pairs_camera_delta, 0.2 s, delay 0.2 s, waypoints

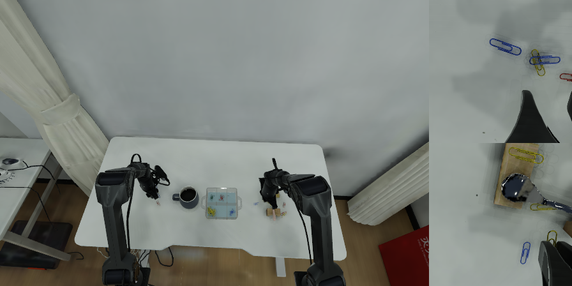R 237 261 1126, 1 58 82, 30 78 -56, 7. L -298 237 1157, 0 60 80, 62 62 -47, 35. Camera 1135, -1 -57 -82

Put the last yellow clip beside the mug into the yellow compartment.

R: position x=-1 y=+0 z=-1 rotation rx=+0.6 ry=-0.4 rz=-0.4 grip=-7 | L: position x=+1 y=-1 z=+4 rotation rx=+0.9 ry=+0.2 rz=-0.2 grip=+1
